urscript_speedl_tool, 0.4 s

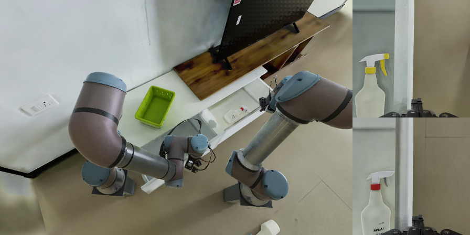R 609 1006 605, -3 100 3, 56 4 -83, 0. L 110 1005 264, -2 100 3, 56 4 -83, 0. Camera 1411, 2 88 47, 100 -2 0

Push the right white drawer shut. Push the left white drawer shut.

speedl(in_tool([0.001, -0.159, 0.021, 0.36, 0.01, 0.00]), a=5) # right
rq_move(255) # right
speedl(in_tool([-0.002, -0.156, 0.019, 0.36, 0.00, 0.00]), a=5) # left
rq_move(255) # left
